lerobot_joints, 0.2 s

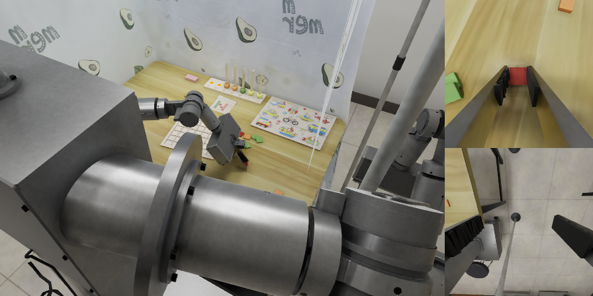R joints 132 -47 -86 -102 38 143 16, 422 -525 160, 4 2 -100, 0 -100 -2, 96. L joints 42 103 -37 -48 -34 62 12, 486 -101 22, 14 -54 -83, -97 -26 0, 23. Camera -205 -416 890, 60 35 -72, 50 -87 -1
{"right_j1.pos": 131.6, "right_j2.pos": -46.9, "right_j3.pos": -85.9, "right_j4.pos": -101.7, "right_j5.pos": 38.2, "right_j6.pos": 143.0, "right_j7.pos": 16.2, "right_grip.pos": 100, "left_j1.pos": 42.2, "left_j2.pos": 103.1, "left_j3.pos": -36.6, "left_j4.pos": -48.0, "left_j5.pos": -34.0, "left_j6.pos": 62.3, "left_j7.pos": 12.3, "left_grip.pos": 24}

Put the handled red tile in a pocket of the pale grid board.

{"right_j1.pos": 131.6, "right_j2.pos": -46.9, "right_j3.pos": -85.9, "right_j4.pos": -101.7, "right_j5.pos": 38.2, "right_j6.pos": 143.0, "right_j7.pos": 16.2, "right_grip.pos": 100, "left_j1.pos": 41.2, "left_j2.pos": 102.3, "left_j3.pos": -34.7, "left_j4.pos": -49.8, "left_j5.pos": -35.5, "left_j6.pos": 62.9, "left_j7.pos": 10.6, "left_grip.pos": 16}
